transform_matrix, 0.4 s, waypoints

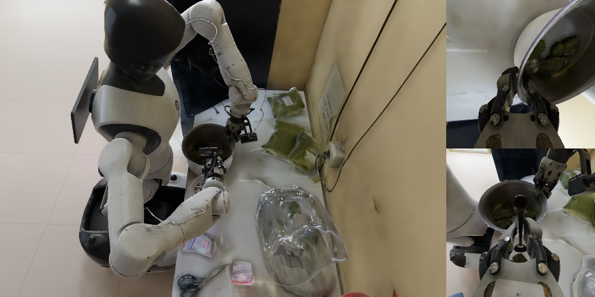R 264 -80 179, -4 93 -35, 100 6 4, 14. L 328 88 109, -18 -19 -97, -87 -43 24, 7. Camera 311 -726 1147, -1 59 -81, 100 3 1
right matrix: -0.054 0.998 -0.040 0.264 0.352 0.056 0.934 -0.080 0.934 0.036 -0.355 0.179; gripper: 0.014
left matrix: 0.457 -0.872 -0.177 0.328 -0.885 -0.426 -0.186 0.088 0.087 0.242 -0.966 0.109; gripper: 0.007

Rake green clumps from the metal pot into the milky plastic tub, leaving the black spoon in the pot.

right matrix: -0.043 0.998 -0.039 0.264 0.277 0.050 0.960 -0.089 0.960 0.031 -0.279 0.174; gripper: 0.000
left gripper: 0.000
